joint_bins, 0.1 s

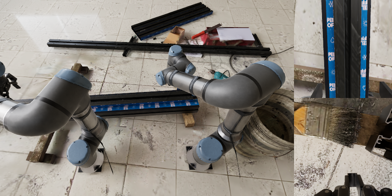R joints -60 -102 -113 -56 90 104, 505 -190 89, -1 0 -100, -96 -27 1, 15. L joints -22 -85 -97 -88 90 -26, 295 702 300, 0 0 -100, 100 6 0, 88. Camera -184 -25 1021, 52 0 -85, -2 -100 -2

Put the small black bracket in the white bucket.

122 137 132 116 129 114 0 128 128 128 128 128 128 255
